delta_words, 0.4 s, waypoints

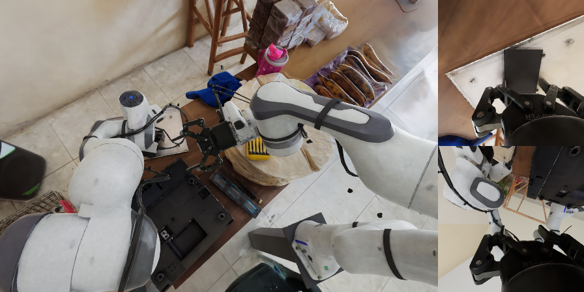R -24 582 183, -87 34 -35, 47 40 -79, 88. L -179 912 352, 0 100 0, -99 0 12, 88. Camera 914, 14 93 35, 99 -15 0

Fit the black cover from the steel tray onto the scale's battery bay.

R right 0 tipaway 0 L right 1 up 6 near 2 tipaway 0 close 42
